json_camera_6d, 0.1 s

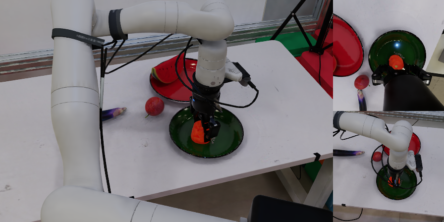R 107 65 1083, -1 72 69, 40 64 -66, 59. Camera 813, 0 -73 -69
{"arm": {"position": [0.107, 0.065, 1.083], "rotation": [0.917, -0.272, 0.291, 0.398, 0.638, -0.659], "gripper": 0.059}}

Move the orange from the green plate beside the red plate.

{"arm": {"position": [0.106, 0.050, 1.070], "rotation": [0.918, -0.269, 0.293, 0.397, 0.641, -0.657], "gripper": 0.019}}
